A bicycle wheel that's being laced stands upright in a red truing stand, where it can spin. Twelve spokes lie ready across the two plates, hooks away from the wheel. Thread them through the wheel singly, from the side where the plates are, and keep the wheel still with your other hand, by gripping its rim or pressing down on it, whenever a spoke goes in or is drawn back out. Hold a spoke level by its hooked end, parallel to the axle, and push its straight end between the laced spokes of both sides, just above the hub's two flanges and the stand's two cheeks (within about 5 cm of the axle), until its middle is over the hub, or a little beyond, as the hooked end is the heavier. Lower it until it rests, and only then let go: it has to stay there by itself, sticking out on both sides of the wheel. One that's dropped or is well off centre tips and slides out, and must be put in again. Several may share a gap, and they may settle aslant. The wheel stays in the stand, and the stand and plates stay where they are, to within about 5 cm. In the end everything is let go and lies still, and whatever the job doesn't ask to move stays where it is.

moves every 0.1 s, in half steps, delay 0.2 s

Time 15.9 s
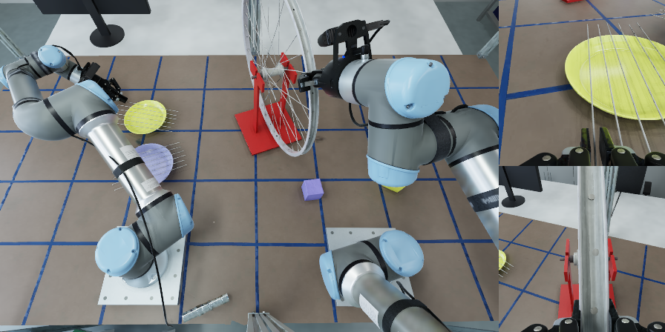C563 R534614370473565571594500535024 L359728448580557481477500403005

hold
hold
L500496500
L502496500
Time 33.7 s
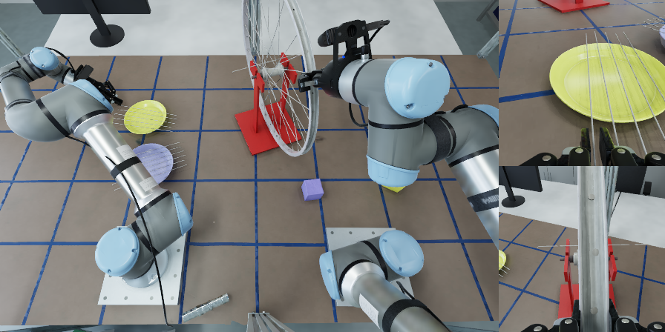C563 R534614370473565571594500535024 L356726443582553480477500403013

L502504500
hold
hold
hold
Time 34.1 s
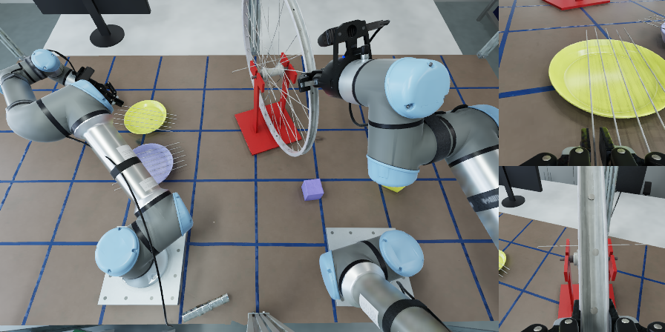C563 R534614370473565571594500535024 L356728443582553481477500403013

hold
L500496500500498500487
L500496500500498500487
L500498500500498500487
L498496500
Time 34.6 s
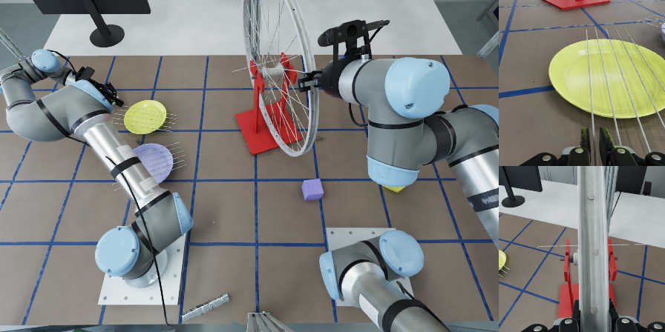C563 R534614370473565571594500535024 L357728443583553481478499403009

L498496500502500502495
L498496500
hold
hold
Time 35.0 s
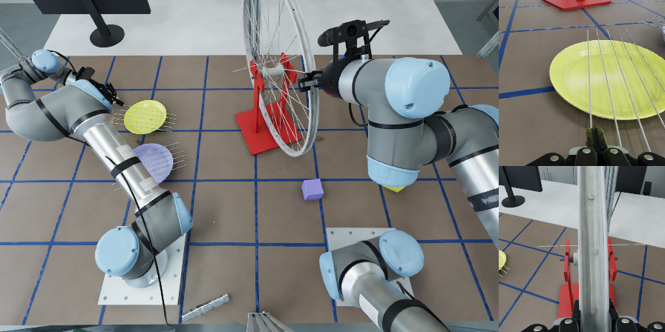C563 R534614370473565571594500535024 L357727443582553481478500402004

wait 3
L502494500
L506472498500496500496
L512438496498492500496
L524396490498486502496
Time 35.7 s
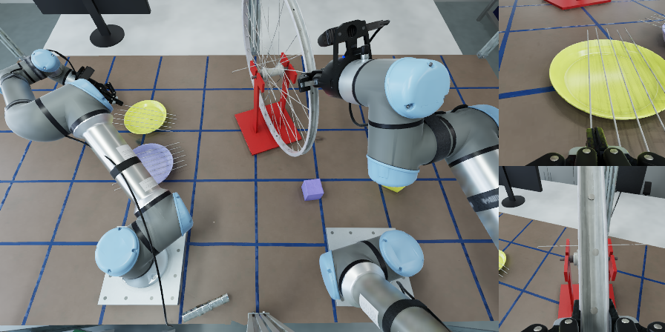C563 R534614370473565571594500535024 L357726442582554481478500402004

L536356483498480504496
L552318473500476504496
L569290459500472506496
L591270441500468506496
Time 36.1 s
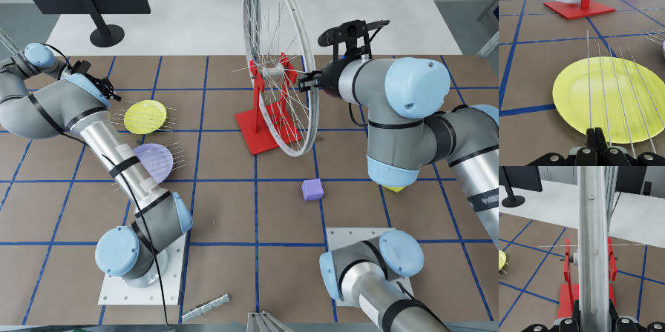C563 R534614370473565571594500535024 L360710441583555487485499401004

L575320449500474504496
L591316435500472504496
L609316418500470502496
L632306398500466502496
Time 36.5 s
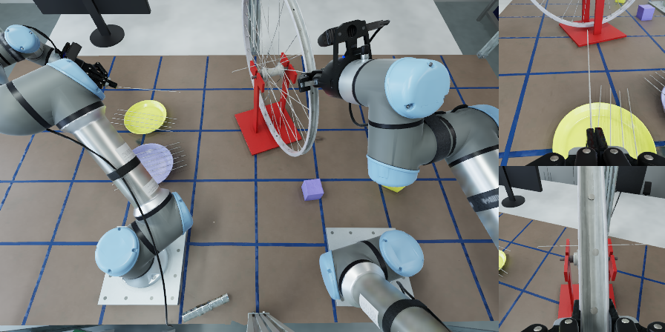C563 R534614370473565571594500535024 L370686434582557497497499400004

L611348414500472500496
L627356400500470500496
L638368388500470500496
L656376372500468498496
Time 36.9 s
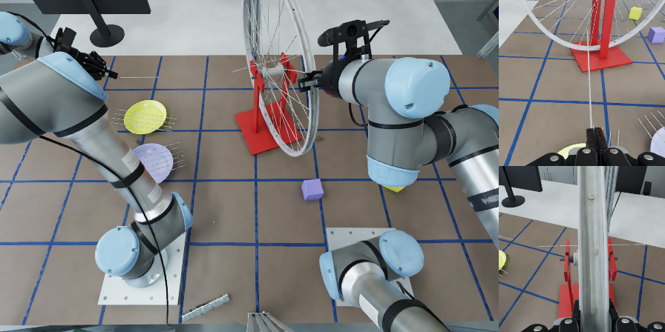C563 R534614370473565571594500535024 L383667424582557506508499400004

L668388361502466498496
L670410359502466496496
L664434366502468496496
L650456378502472496496
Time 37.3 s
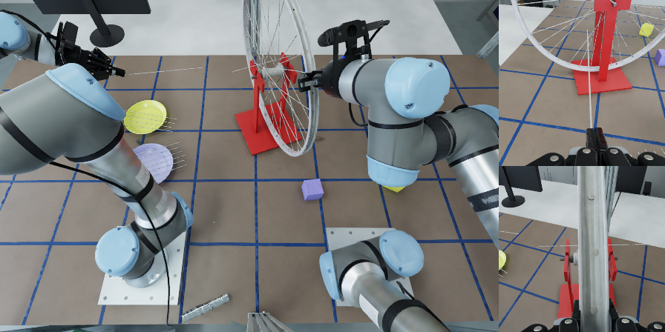C563 R534614370473565571594500535024 L401652409580557517521500402004

L628474394502476496496
L605488414502480496496
L575496439502486496496
L547500461500490498496
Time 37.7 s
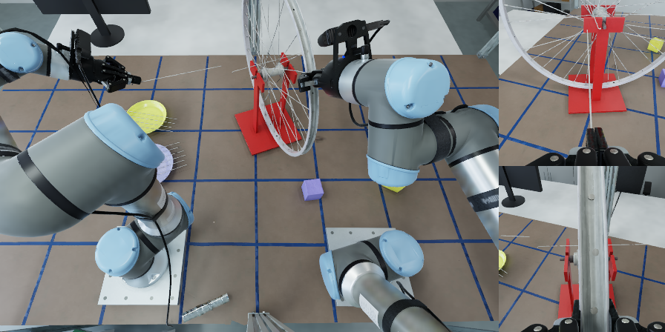C563 R534614370473565571594500535024 L420646394579555528533500406004

L528500480
L514500490
L506500496
hold
